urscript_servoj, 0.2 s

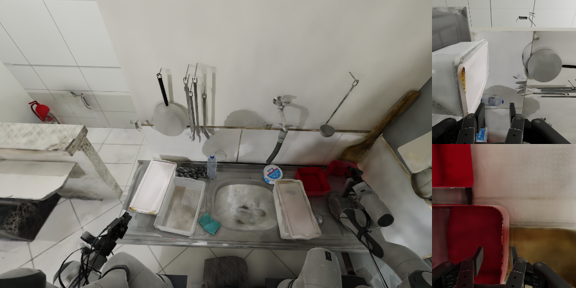R joints 74 -90 -116 -102 -98 189 -88, 610 -738 156, 96 -4 -28, 28 -2 96, 45. L joints -31 -25 120 -163 -61 106 76, 284 475 197, 92 -40 1, -1 0 100, 40. Camera -75 52 1162, 65 1 -76, 2 -100 1
servoj([1.2873, -1.5717, -2.0316, -1.7799, -1.7099, 3.3064, -1.5406]) # right
rq_move(126) # right
servoj([-0.5341, -0.4337, 2.1028, -2.8384, -1.0674, 1.8570, 1.3273]) # left
rq_move(140) # left

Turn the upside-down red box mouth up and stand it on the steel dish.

servoj([1.3399, -1.5601, -2.0418, -1.7251, -1.6700, 3.3308, -1.5464]) # right
